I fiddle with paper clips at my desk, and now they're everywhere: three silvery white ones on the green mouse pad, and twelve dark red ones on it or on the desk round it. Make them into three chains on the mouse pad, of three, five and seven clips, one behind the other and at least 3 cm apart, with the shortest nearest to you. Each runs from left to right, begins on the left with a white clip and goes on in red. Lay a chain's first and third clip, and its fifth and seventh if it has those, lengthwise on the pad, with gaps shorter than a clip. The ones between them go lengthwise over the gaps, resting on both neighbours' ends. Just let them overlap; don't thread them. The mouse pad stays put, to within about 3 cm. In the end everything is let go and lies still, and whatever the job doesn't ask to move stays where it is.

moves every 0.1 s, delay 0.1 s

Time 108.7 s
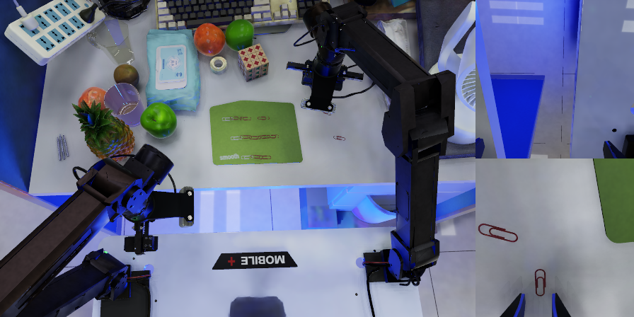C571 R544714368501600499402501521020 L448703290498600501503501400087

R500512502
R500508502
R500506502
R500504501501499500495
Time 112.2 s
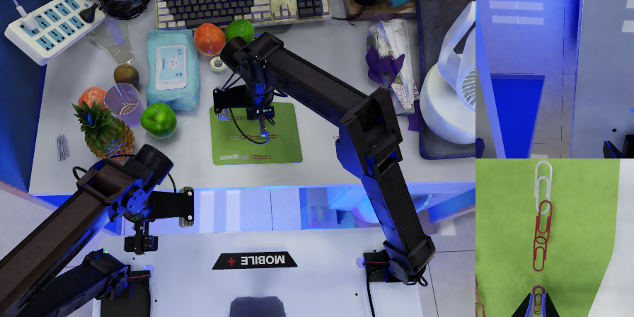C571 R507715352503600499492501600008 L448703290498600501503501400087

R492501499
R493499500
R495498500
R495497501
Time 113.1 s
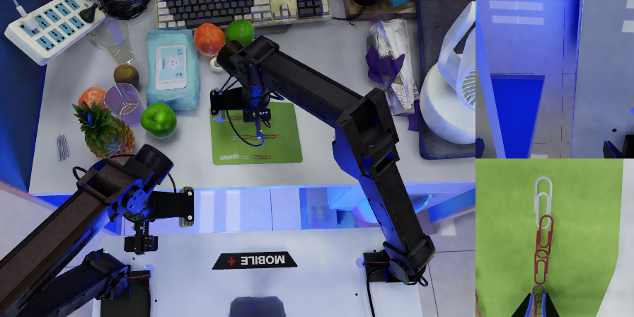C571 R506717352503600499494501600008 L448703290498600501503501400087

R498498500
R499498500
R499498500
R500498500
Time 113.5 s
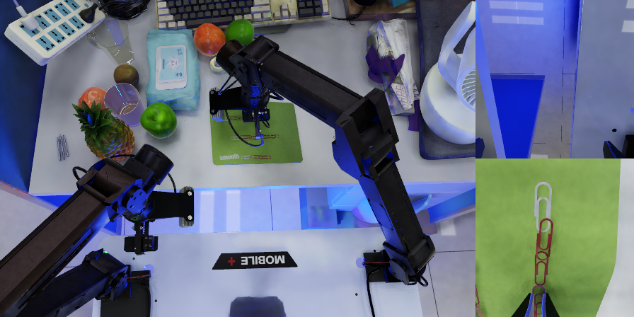C571 R505716352502600499494501600008 L448703290498600501503501400087

hold
hold
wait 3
R499500500500501500494
R498500500500503500494
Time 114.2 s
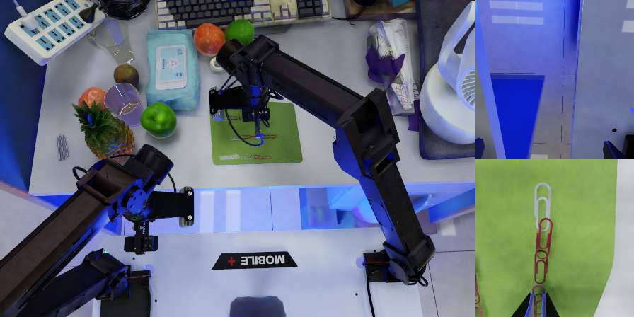C571 R505716352502600499494501600008 L448703290498600501503501400087

R498500500500503500494
hold
hold
hold
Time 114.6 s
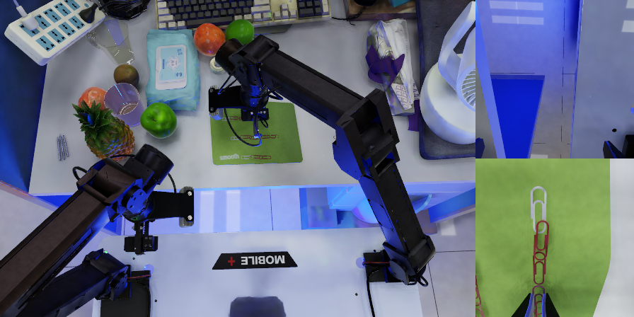C571 R505715352502600500497500600008 L448703290498600501503501400087

hold
hold
R500502499
R500502500
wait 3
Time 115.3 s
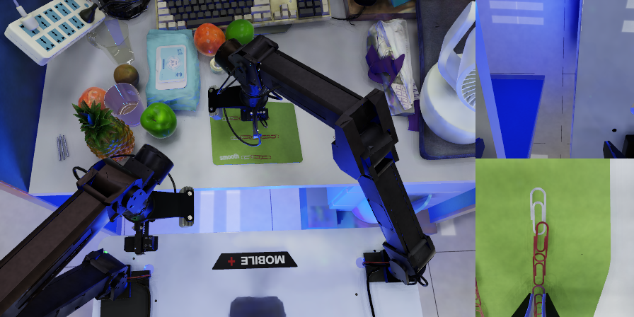C571 R504716352502600499497501600008 L448703290498600501503501400087

hold
R501500500500500500514
R501500500500500500514
R501496500500500500511
R501491499
R507487498500501500500
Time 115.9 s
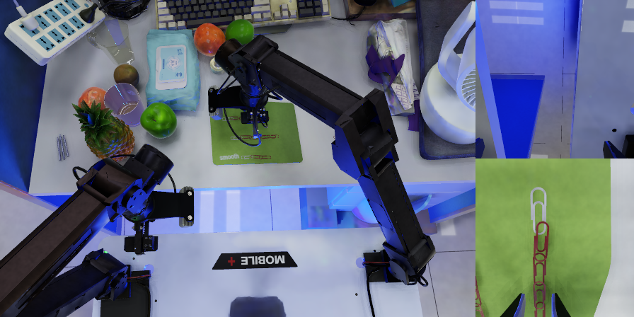C571 R505715352502600499497501600020 L448703290498600501503501400087

R513484497
R522485494500503500500
R529490493500504500500
R532494493501504501500
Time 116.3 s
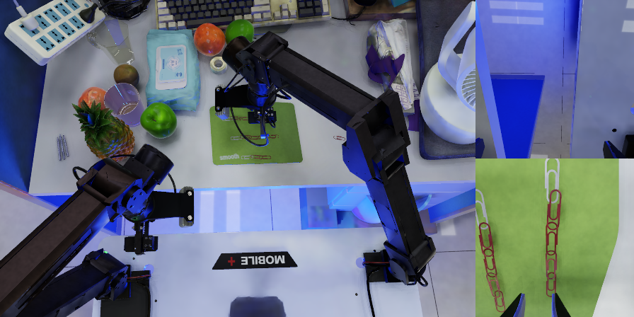C571 R510711349503600498500502600020 L448703290498600501503501400087

R532496494502504501500
R532497494502503501500
R532497494502503501500
R533497494502503501500
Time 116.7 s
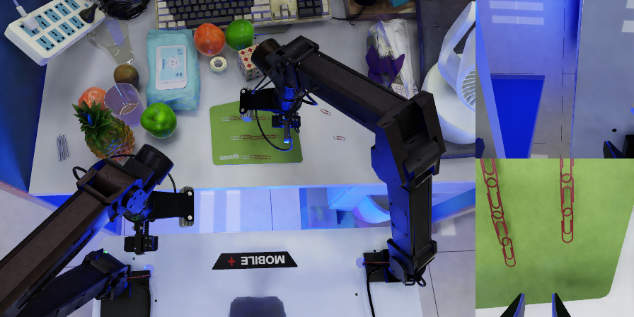C571 R524711346503600497506503600020 L448703290498600501503501400087

R533498494502503501500
R533499493502503501500
R532499493501503501500
R528499494501503501500
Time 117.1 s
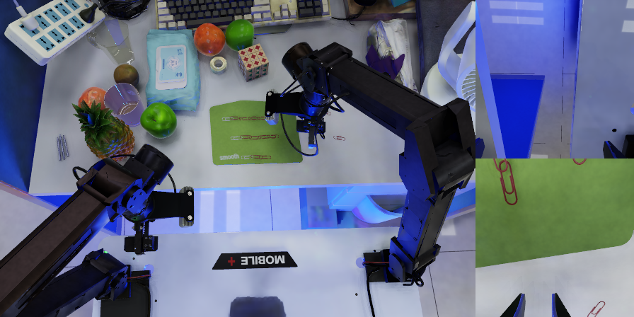C571 R537710343503600498511502599020 L448703290498600501503501400087

R525499495501503501500
R520500496502502501500
R517501497502502501500
R514501498501503500500
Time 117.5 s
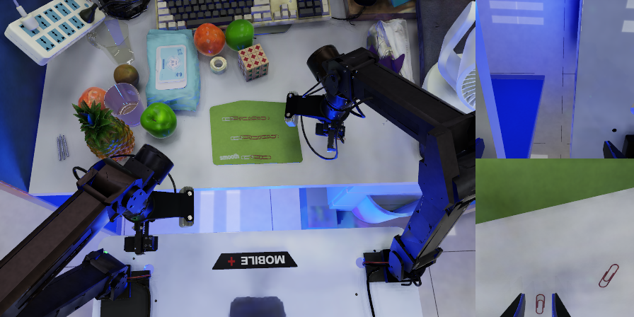C571 R547711341502600498516502599020 L448703290498600501503501400087

R512501498501503500500
R510501498501503500500
R509501499
R508501499
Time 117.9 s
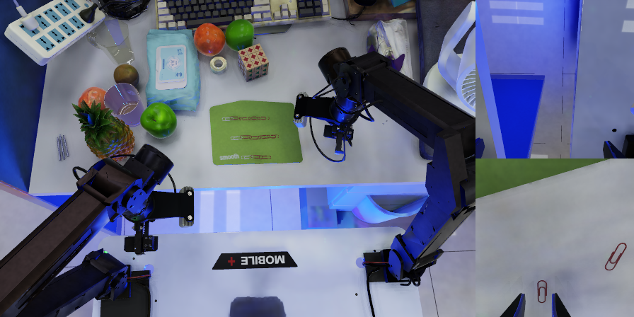C571 R551711340502600498520502598020 L448703290498600501503501400087

R507502499
R506502499
R506502500
R506502500
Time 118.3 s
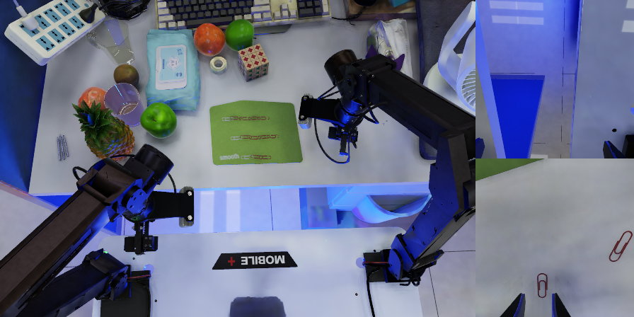C571 R554712339502600498521502598020 L448703290498600501503501400087

R506502500
R504501500
hold
hold
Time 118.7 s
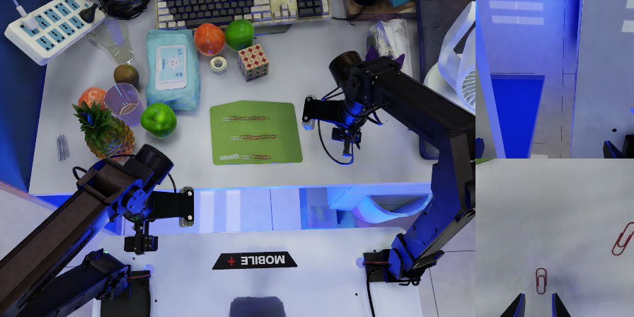C571 R555713339502600498521502598020 L448703290498600501503501400087

hold
R501506500
R501513500
R501514501
R500513501
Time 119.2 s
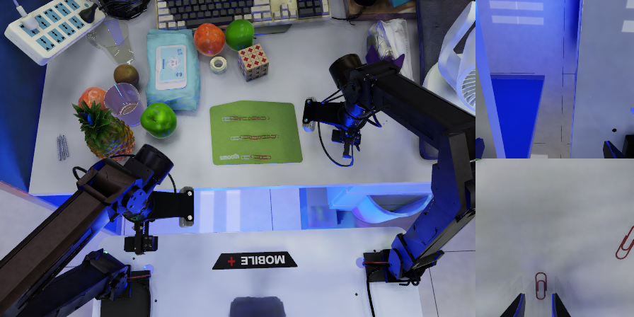C571 R556715339502600499520501598020 L448703290498600501503501400087

R500509501
R500507500
R500504500500499500495
R500504500500499500495
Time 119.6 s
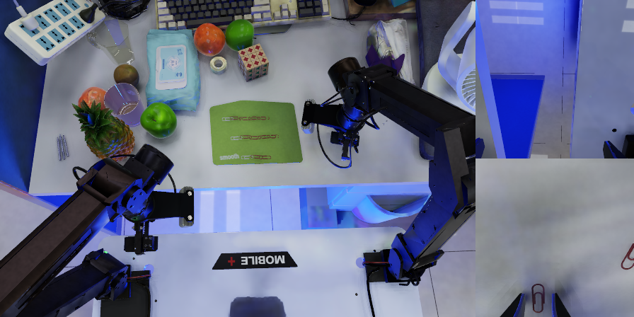C571 R556718339501600499520501598020 L448703290498600501503501400087

R500504500500499500482
R500504498499500500485
R501504498499500500494
R500503498499500500494
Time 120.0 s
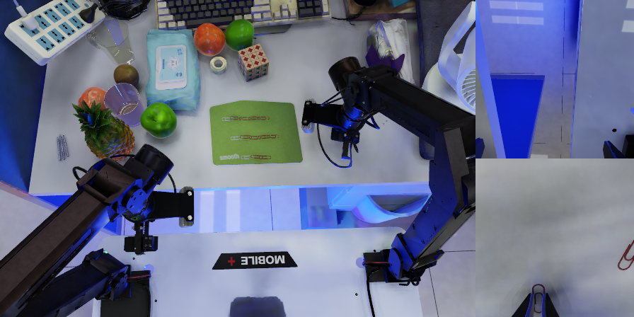C571 R556718340501600500520500598007 L448703290498600501503501400087

R500503498499500500494
R500499498
R500494499
R497486500499499500494
R493479502500498500494
R484479507500496500494
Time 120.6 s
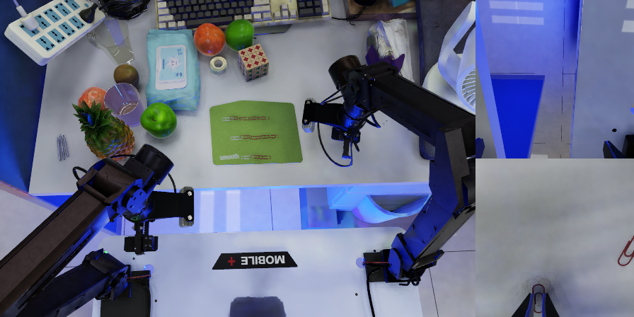C571 R555716340501600499520501598007 L448703290498600501503501400087

R476481508500496500494
R470489510500496500494
R469495511499496500494
R468499512499497499494
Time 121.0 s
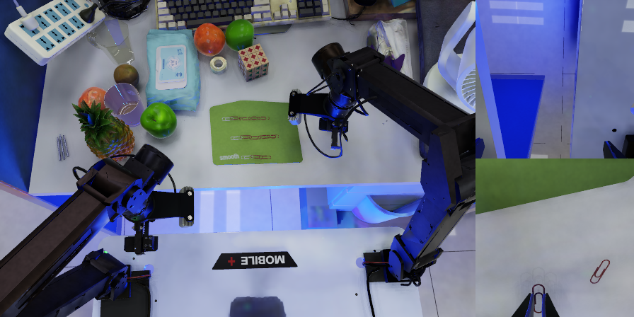C571 R546710343501600500513500599007 L448703290498600501503501400087

R467499513499497499494
R471500511500497499494
R475500510500497500494
R481501508500497499494
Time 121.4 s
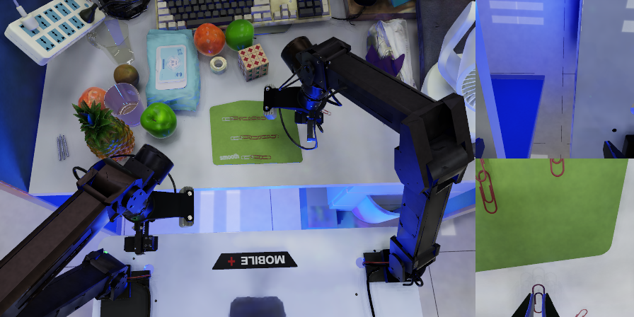C571 R533711348501600499507501600007 L448703290498600501503501400087

R483502507500497499494
R486502506500496499494
R489502505500496499494
R492502504500497499494
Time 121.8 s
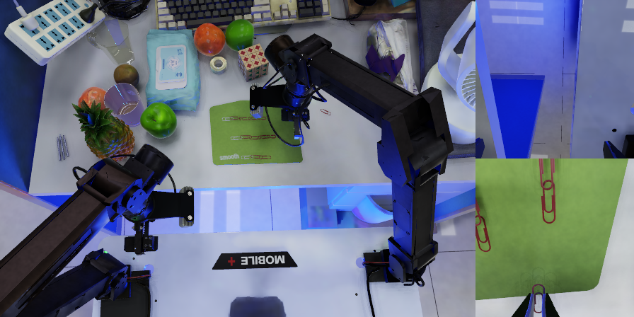C571 R526713350501600499503501600007 L448703290498600501503501400087

R493502504500497499494
R494502504
R495501503
R495501503
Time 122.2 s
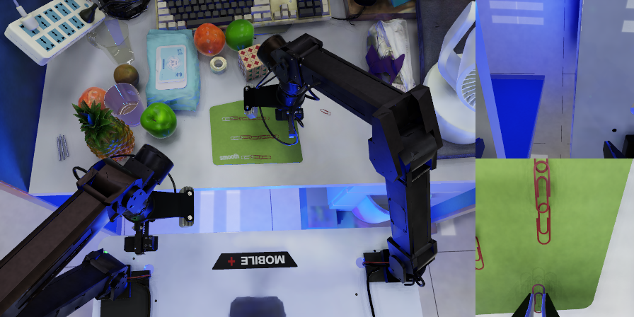C571 R524715351501600498500502600007 L448703290498600501503501400087

R495501503
R496502503
R496502503
R498501502
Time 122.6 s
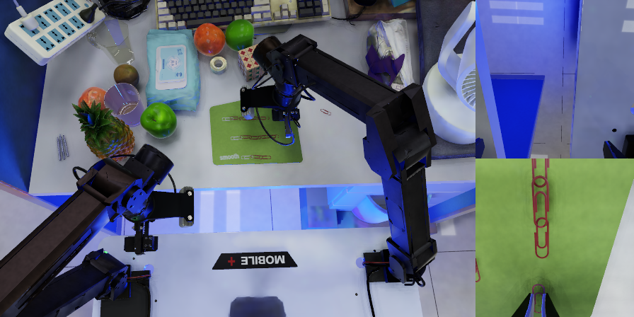C571 R522716352502600498499502600007 L448703290498600501503501400087

R499498502
R500497502
R500497502
R500497502
R500497502
R500498502
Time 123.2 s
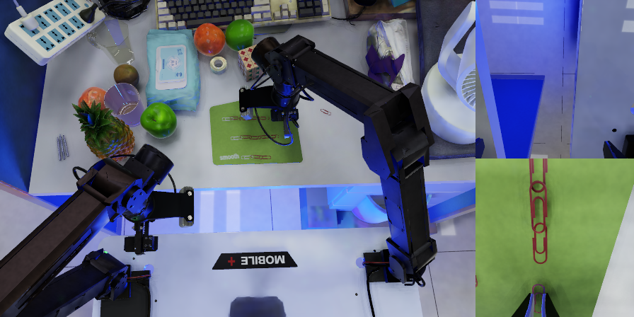C571 R521717352502600498499502600007 L448703290498600501503501400087

hold
hold
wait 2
R500499500500500500514
R500499500500500500514
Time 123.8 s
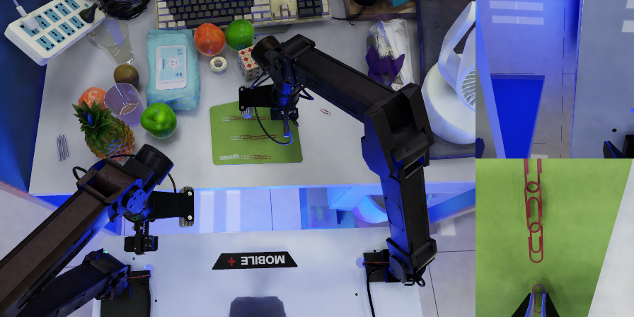C571 R521716352502600499499501600009 L448703290498600501503501400087

R501495500500500500511
R501490500
R508486501501503501500
R514483502501507501500
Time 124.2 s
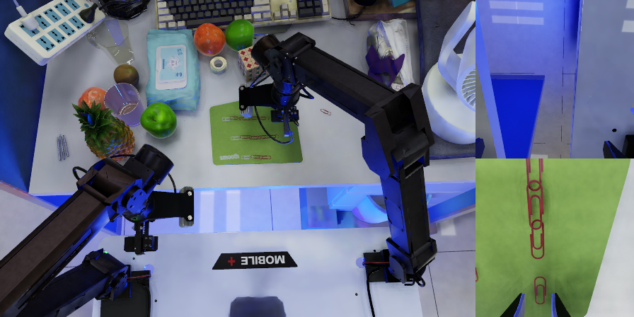C571 R521715352502600498499502600020 L448703290498600501503501400087

R524487502500511500500
R532493503500514500500
R533497502500515500500
R531498504500515501500
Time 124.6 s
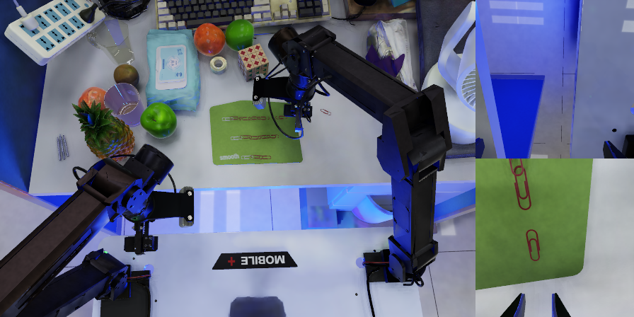C571 R531711353502600498513501599020 L448703290498600501503501400087

R525500505501515501500
R521501504501514501500
R516501503501514501500
R513500503501515501500
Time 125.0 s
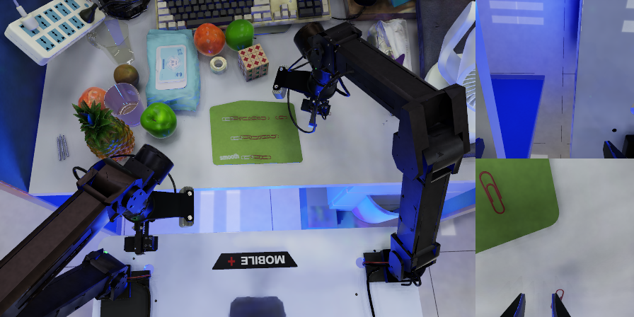C571 R541711355502600498532501595020 L448703290498600501503501400087

R511501502501513501500
R509501502501511501500
R508501502501507501500
R507500502501503501500
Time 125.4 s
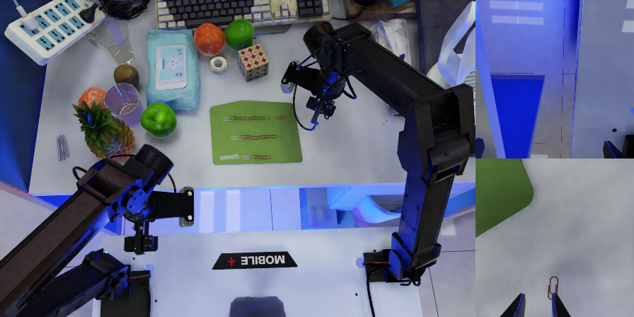C571 R545712355502600498545501589020 L448703290498600501503501400087

R506500502
R506501502
R506502502
R506502501
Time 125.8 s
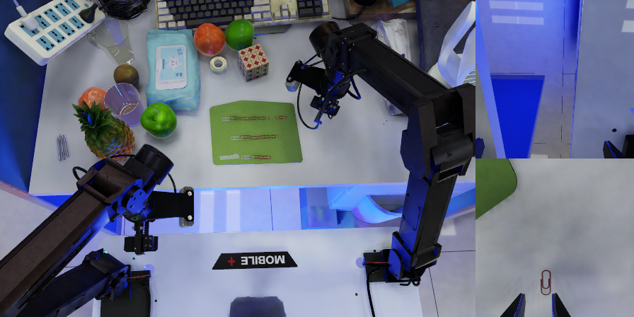C571 R548712356502600498547501588020 L448703290498600501503501400087

R503500501
hold
R499499501
hold
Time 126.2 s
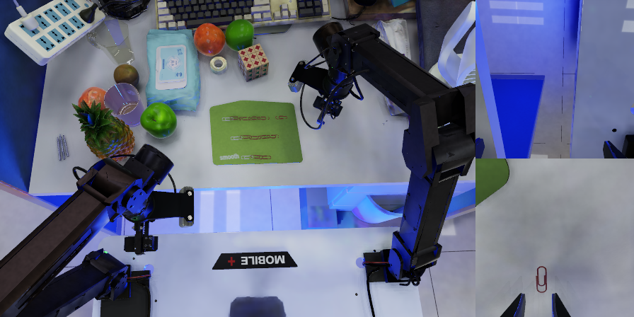C571 R549713356502600498548501588020 L448703290498600501503501400087

hold
hold
hold
hold
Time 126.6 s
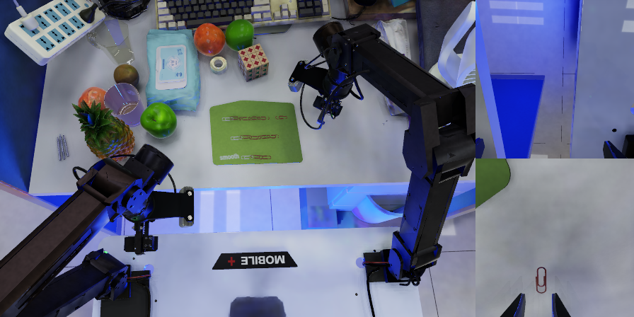C571 R549713356502600499547500588020 L448703290498600501503501400087

hold
R500507501
R501514501500499500500
R501516500
R500515500
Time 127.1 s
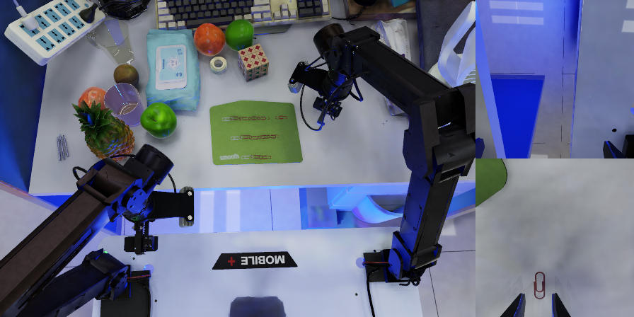C571 R549715356501600499546500589020 L448703290498600501503501400087

R500511500
R500508500
R500506499499500500495
R500505500499500500495
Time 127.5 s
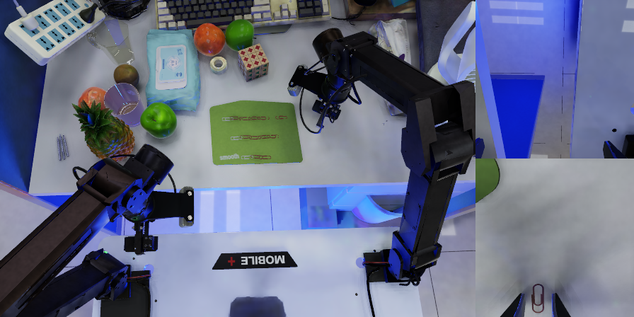C571 R549718356501600499546500589020 L448703290498600501503501400087

R500504500499500500482
R500504499499500499484
R501505499499500499494
R501504499499500499494
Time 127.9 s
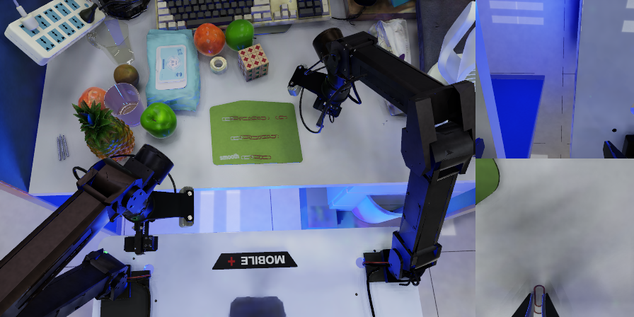C571 R549718356501600500546500589007 L448703290498600501503501400087

R501504499499500499494
R501499499
R501495499
R498488499499497499494
R494481498499495500494
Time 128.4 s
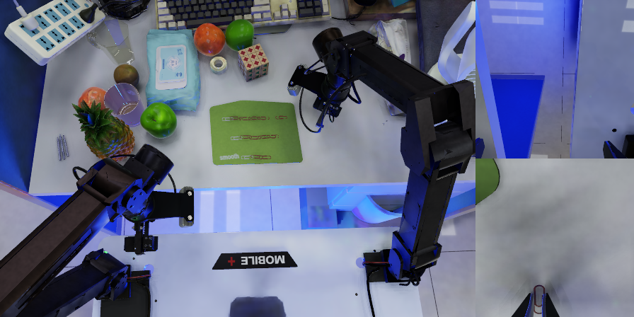C571 R549717356501600499546501589008 L448703290498600501503501400087

R485478498500492500494
R477479497501489500494
R470484496501488500494
R468490496501489500494
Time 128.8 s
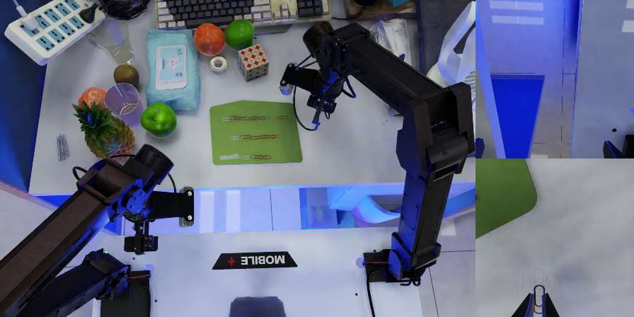C571 R543712356501600498536501593008 L448703290498600501503501400087

R468495496500489500494
R468498496500489500494
R472498497500489500494
R475498497500489500494
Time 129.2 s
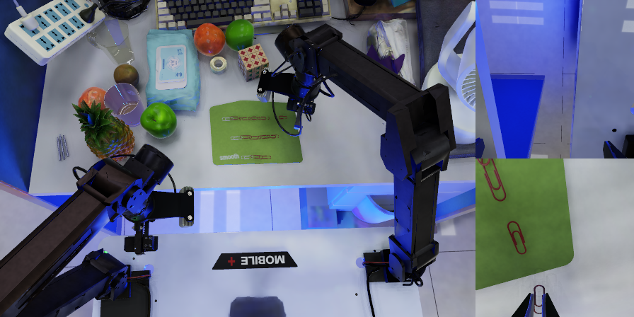C571 R530712354501600499523501597008 L448703290498600501503501400087

R481499497500489500494
R484499498500489500494
R487500499500488500494
R488500499501488500494
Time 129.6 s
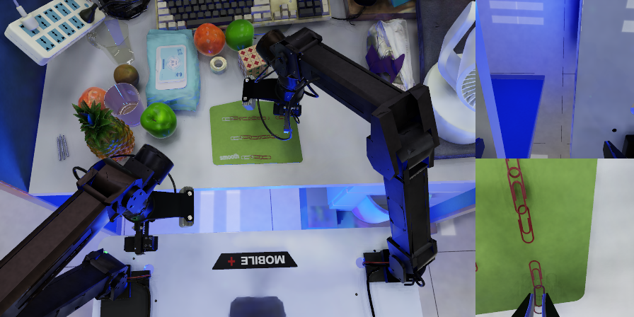C571 R523713353501600498509502600008 L448703290498600501503501400087

R490499499501490500494
R491499500501491500494
R493499501501495500494
R494499501
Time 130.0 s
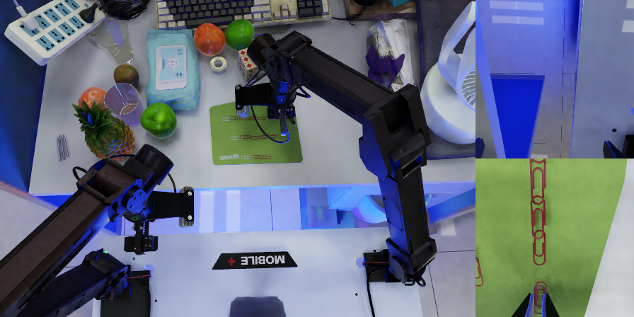C571 R519714352502600498497502600008 L448703290498600501503501400087

R494499501
R494499501
R494500501
R494500501
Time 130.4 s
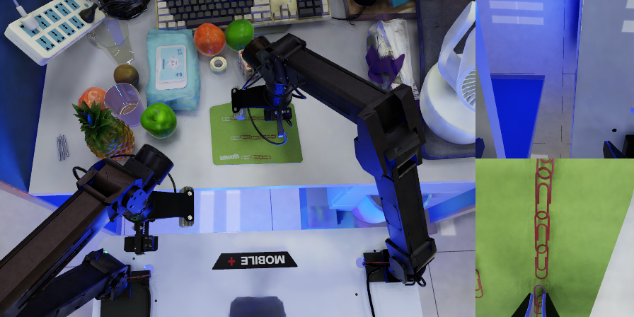C571 R517716352502600498495502600008 L448703290498600501503501400087

R496498501
R498496502
R498496502
R499496502
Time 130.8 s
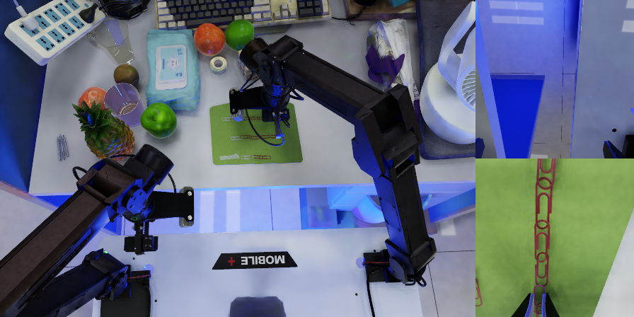C571 R516717352502600498495502600008 L448703290498600501503501400087

R499496501
R499496501
R499496501
R499496501
R500497500
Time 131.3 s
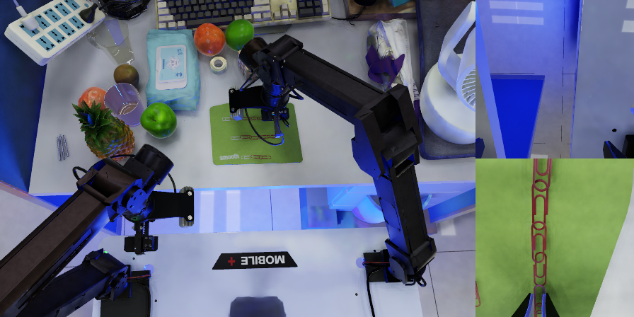C571 R516716352502600499495501600008 L448703290498600501503501400087

R500498499
hold
hold
hold
hold
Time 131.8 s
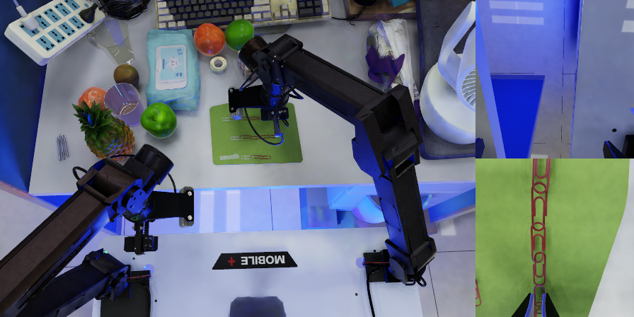C571 R516716352502600499495501600008 L448703290498600501503501400087

hold
R501500500500500500514
R501500500500500500514
R501495500500500500511
R501491499
R507486496
